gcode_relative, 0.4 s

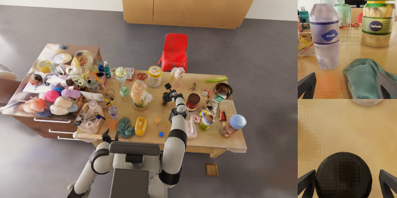R 635 -183 134, 52 39 -76, 60 -80 0, 76. L 301 234 89, 99 -17 1, -17 -99 0, 72. Camera -165 -45 1263, 56 1 -83, 5 -100 2

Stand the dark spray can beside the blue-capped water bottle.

T1 G91 G1 X1.2 Y2.5 Z-1.0 A0.1 B0.0 C0.1 S75.7
T2 G91 G1 X0.0 Y0.0 Z0.0 A0.0 B0.0 C0.0 S71.7
